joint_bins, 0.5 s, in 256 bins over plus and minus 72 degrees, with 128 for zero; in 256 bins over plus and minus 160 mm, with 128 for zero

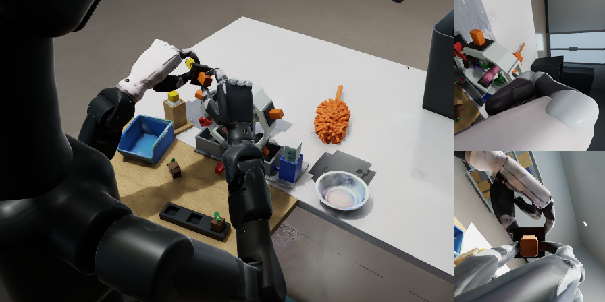R joints -38 -10 28 -7 -30 -6 -17, 439 28 318, 20 97 11, 38 -18 91, 19, tips -14 91 166, -12 129 173, -20 99 121, -39 101 117, -57 106 111. L joints -33 4 -8 -35 86 5 -32, 471 78 316, 83 -37 -41, 37 -18 91, 17, tips 8 103 163, 7 144 175, 24 114 117, 31 107 108, 55 106 110. Camera -214 -485 834, 62 44 -65, 57 -82 -2

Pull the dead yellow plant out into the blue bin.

128 128 128 128 128 128 128 0 128 128 128 128 128 128 128 128 128 128 128 128 128 128 128 127 136 135 132 118 126 132 0 128 128 128 128 128 128 128 128 128 128 128 128 128 128 128
